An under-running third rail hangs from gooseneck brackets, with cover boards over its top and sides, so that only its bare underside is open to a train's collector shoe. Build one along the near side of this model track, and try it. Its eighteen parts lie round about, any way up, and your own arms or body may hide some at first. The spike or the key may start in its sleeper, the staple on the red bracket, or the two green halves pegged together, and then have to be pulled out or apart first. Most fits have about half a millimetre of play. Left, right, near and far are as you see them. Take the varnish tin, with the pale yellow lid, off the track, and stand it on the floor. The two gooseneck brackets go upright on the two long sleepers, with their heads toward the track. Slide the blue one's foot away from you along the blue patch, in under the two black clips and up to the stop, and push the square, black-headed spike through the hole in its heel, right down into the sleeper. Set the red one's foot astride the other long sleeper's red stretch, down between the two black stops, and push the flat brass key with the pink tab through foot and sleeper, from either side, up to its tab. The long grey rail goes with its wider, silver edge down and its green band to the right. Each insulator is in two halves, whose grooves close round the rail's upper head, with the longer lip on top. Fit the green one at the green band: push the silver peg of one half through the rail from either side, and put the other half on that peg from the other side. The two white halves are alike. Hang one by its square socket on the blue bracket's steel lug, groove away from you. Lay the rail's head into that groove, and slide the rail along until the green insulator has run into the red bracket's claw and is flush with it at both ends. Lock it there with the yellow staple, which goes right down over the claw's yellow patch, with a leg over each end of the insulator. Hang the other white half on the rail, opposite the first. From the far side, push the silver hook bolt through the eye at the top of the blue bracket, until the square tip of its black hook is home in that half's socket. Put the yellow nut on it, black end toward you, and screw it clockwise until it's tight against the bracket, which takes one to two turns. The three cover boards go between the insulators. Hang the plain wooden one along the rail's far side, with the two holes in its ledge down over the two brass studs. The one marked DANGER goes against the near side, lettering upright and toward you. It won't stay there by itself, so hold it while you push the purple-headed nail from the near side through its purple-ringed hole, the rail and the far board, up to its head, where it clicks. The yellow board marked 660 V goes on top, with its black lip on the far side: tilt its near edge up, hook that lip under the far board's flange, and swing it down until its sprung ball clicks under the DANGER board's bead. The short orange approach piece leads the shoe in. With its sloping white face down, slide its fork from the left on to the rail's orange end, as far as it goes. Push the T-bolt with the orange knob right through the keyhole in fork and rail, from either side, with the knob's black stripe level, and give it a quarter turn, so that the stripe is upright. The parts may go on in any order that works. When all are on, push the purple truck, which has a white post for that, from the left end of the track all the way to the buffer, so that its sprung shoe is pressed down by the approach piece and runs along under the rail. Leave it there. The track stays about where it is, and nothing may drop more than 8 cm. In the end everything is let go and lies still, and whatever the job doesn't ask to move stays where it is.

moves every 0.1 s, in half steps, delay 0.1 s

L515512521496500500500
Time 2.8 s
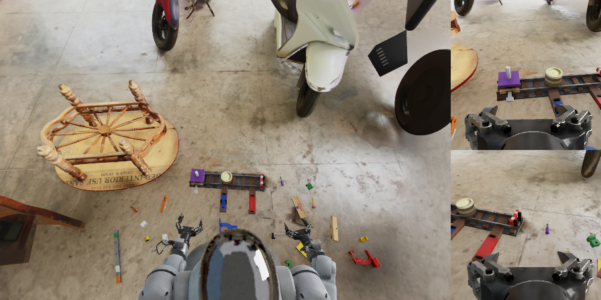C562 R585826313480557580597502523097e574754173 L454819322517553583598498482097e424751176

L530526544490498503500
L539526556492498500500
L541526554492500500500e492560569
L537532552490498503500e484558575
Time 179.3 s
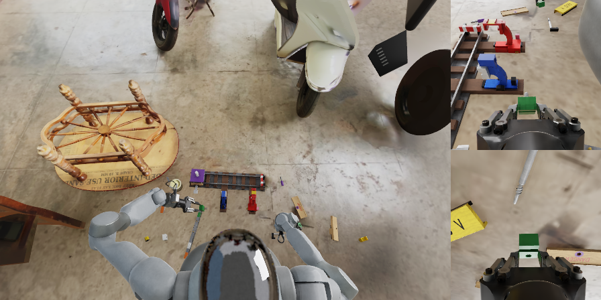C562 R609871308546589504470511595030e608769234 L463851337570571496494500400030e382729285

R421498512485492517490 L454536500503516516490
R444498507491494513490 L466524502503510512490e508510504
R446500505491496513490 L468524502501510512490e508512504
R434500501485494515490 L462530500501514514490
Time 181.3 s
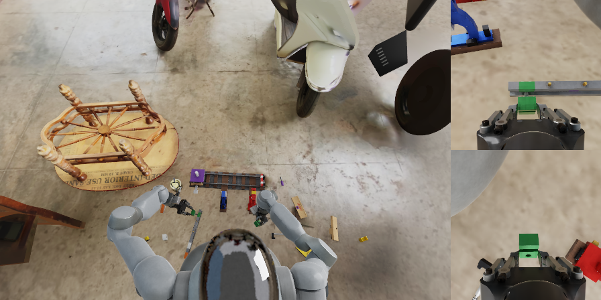C562 R548870314494597476454519587030e596773262 L449874335551584485473499404030e393738292

R422504506497510520490e493496522
R446504503497508514490e503490526
R458506506501508512490
R444508503501514516490
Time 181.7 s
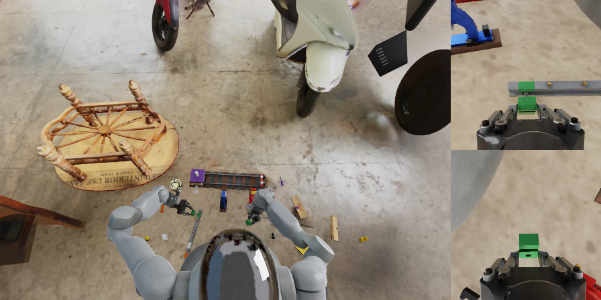C562 R535871316480595476458514590030e594773264 L449874335551584484473499404030e393738292

R426506504499516520490
R450502505501510514490e498498508
R454504504501512514490e502498504
R448508507503516516490
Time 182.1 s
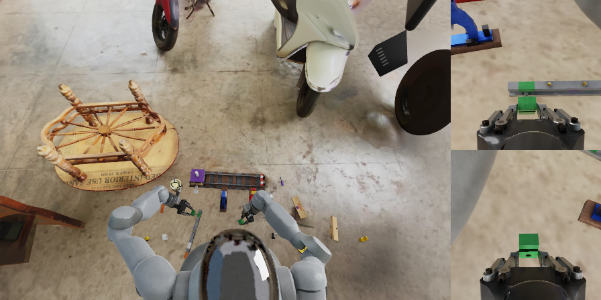C562 R523872317467592479465508593030e592774263 L449874335551584484473499404030e393738292

R440508503503518518490
R432506504501518520490
R428506510503522520490
R436504507503520518490
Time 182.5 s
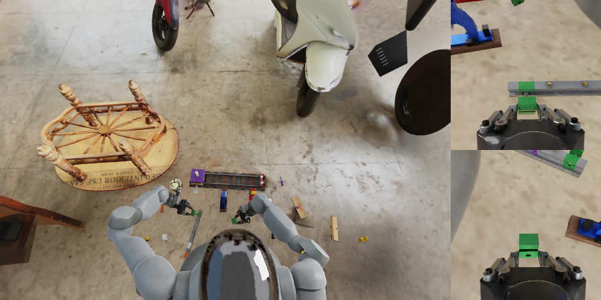C562 R509874319452587487478502597030e588777259 L449874335551584484473499404030e393738292

R434504503501518518490
R431504512503520520490
R430502508501520518490
R432502504501520516490
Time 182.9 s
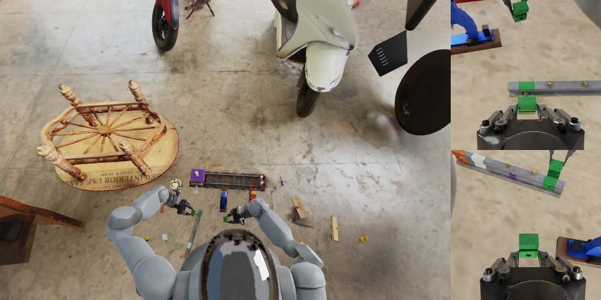C562 R495875320441580496491498600030e582780254 L449874335551584484473499404030e393738292

R428500510501522518490
R426500508501520518490e469510488
R427498512501520514490e472508493
R428496510499520510490
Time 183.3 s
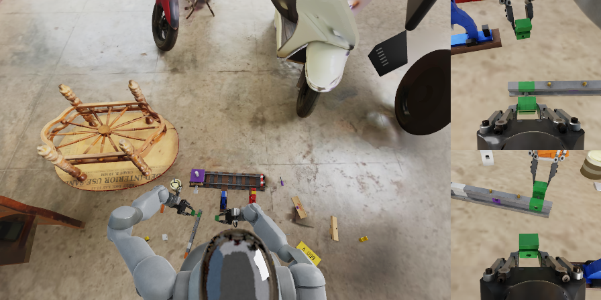C562 R481874323432573507506496600030e575783250 L449874335551584484473499404030e393738292

R422490508497522512490
R448492503496516508490
R456500506496514504490e480502507
R459506514496514504490e481500515
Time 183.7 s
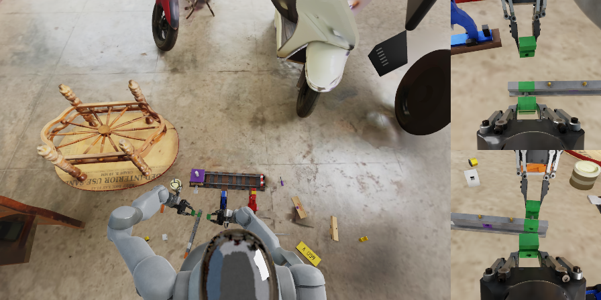C562 R469873326430569515520499598030e568784249 L449874335551584484473499404030e393738292

R454508506496510502490
R462508504496510502490
R474504503498506502490
R486510503e505496522
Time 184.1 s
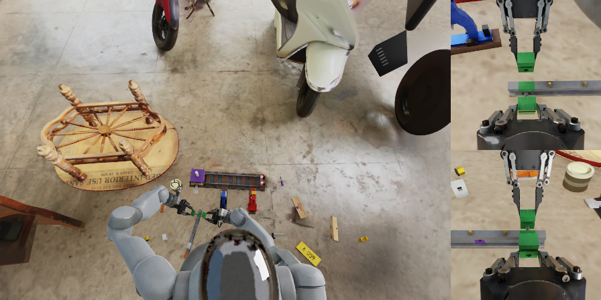C562 R461874327429568518525501597030e565784252 L449874335551584484473499404030e393738292

R492516502e511494527
R498520498
R498520494
R494514500
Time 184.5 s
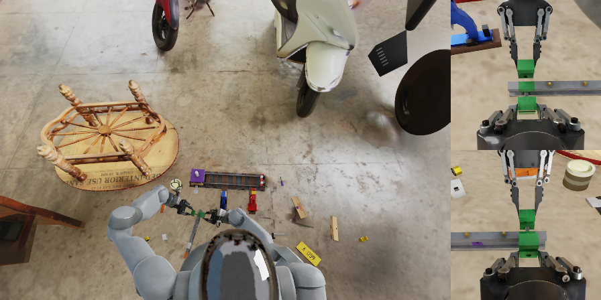C562 R461878327430569518526501597030e564783255 L449874335551584484473499404030e393738292

R490510503e503496522
R490512503e505494526
R498512498
R504508496
